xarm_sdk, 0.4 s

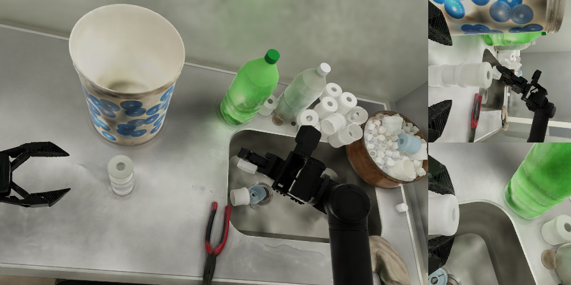R 501 -291 194, 49 22 -84, -20 -91 -36, 55. L 373 150 267, 26 -95 -18, -96 -26 0, 78. Camera 163 -4 984, 42 -20 -89, 6 -97 25
right.set_servo_cartesian([500.8, -291.1, 194.1, -156.6, -23.8, -22.6])
right.set_gripper_position(497)
left.set_servo_cartesian([373.0, 149.5, 267.4, -179.4, -79.9, -75.3])
left.set_gripper_position(699)

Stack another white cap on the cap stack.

right.set_servo_cartesian([473.2, -223.0, 271.1, -138.6, -40.5, -10.8])
right.set_gripper_position(393)
left.set_servo_cartesian([372.8, 150.3, 267.3, -179.6, -79.8, -75.1])
left.set_gripper_position(700)
